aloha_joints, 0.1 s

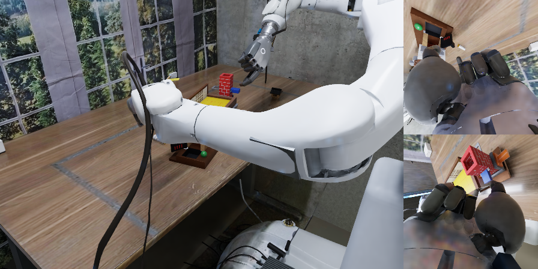R joints -6 -67 -50 -113 -107 58 -44, 468 -135 169, 61 17 -77, 20 -98 -6, 35, tips -71 -137 230, -68 -182 230, -38 -144 129, -10 -143 128, 2 -156 117. L joints 73 64 -10 -100 13 -29 -21, 474 287 158, 1 -36 -93, 99 -10 5, 48, tips -68 136 224, -68 195 225, -30 148 125, -9 148 127, 6 160 114. Camera -58 863 550, 51 -71 -48, -81 -58 0
[1.282, 1.124, -0.176, -1.754, 0.234, -0.508, -0.362, 0.50, -0.068, 0.136, 0.224, -0.068, 0.195, 0.225, -0.030, 0.148, 0.125, -0.009, 0.148, 0.127, 0.006, 0.160, 0.114, -0.109, -1.175, -0.869, -1.967, -1.863, 1.004, -0.770, 0.36, -0.071, -0.137, 0.230, -0.068, -0.182, 0.230, -0.038, -0.144, 0.129, -0.010, -0.143, 0.128, 0.002, -0.156, 0.117]

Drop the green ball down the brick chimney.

[1.412, 1.042, -0.233, -1.838, 0.232, -0.443, -0.319, 0.45, -0.067, 0.138, 0.224, -0.067, 0.193, 0.224, -0.030, 0.148, 0.125, -0.009, 0.148, 0.127, 0.006, 0.160, 0.114, -0.158, -1.239, -0.800, -1.990, -1.704, 0.998, -0.663, 0.38, -0.071, -0.137, 0.230, -0.068, -0.182, 0.230, -0.038, -0.144, 0.129, -0.010, -0.143, 0.128, 0.002, -0.156, 0.117]
